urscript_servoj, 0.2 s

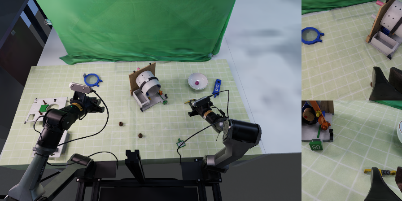R joints -14 94 -20 -54 -52 16, 340 -251 70, 79 37 -49, 46 -88 8, 26. L joints -20 46 -56 1 56 -2, 227 223 285, 68 -25 -69, -31 -95 4, 15. Camera -136 -10 934, 49 0 -87, 1 -100 0
servoj([-0.2488, 1.6415, -0.3443, -0.9394, -0.9102, 0.2723]) # right
rq_move(188) # right
servoj([-0.3426, 0.8096, -0.9821, 0.0194, 0.9713, -0.0282]) # left
rq_move(215) # left

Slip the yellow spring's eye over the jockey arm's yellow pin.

servoj([-0.3052, 1.6879, -0.3154, -0.9677, -0.9645, 0.2587]) # right
rq_move(186) # right
rq_move(218) # left
